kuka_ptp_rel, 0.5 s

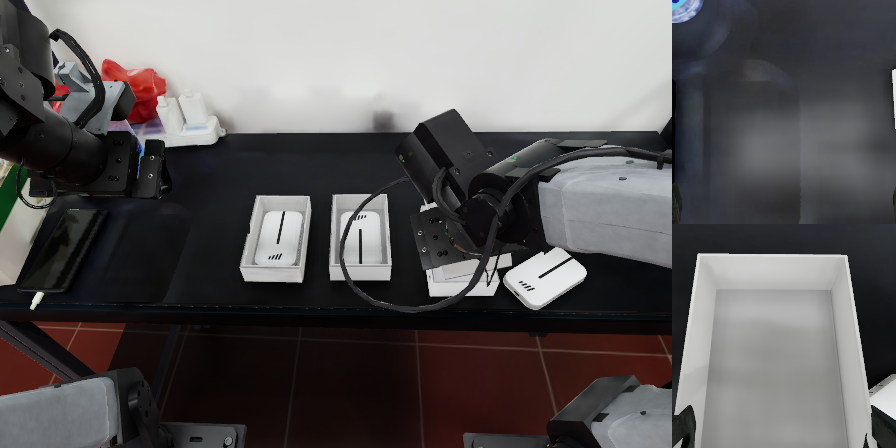R joints 36 70 39 -35 29 19, 258 -146 87, 58 -19 -79, 8 -96 28, 81. L joints 15 64 55 -51 6 14, 273 286 163, 51 2 -86, 0 -100 -2, 97. Camera -94 -8 519, 65 6 -76, 4 -100 -4

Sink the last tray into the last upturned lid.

R: GRIP(75.1)
L: PTP_REL {A1 -0.19, A2 0.13, A3 0.20, A4 -0.18, A5 -0.34, A6 -0.29}
L: GRIP(98.2)
